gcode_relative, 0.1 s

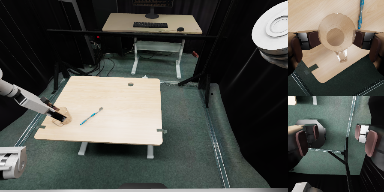R 253 -506 455, 0 2 -100, -2 -100 -2, 101. L 551 503 84, 25 -20 -95, -63 -78 0, 62. Base. Camera 63 -2 802, 67 -1 -74, -1 -100 1

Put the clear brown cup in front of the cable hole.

T2 G91 G1 X0.1 Y1.0 Z4.8 A0.0 B0.0 C0.0 S42.5
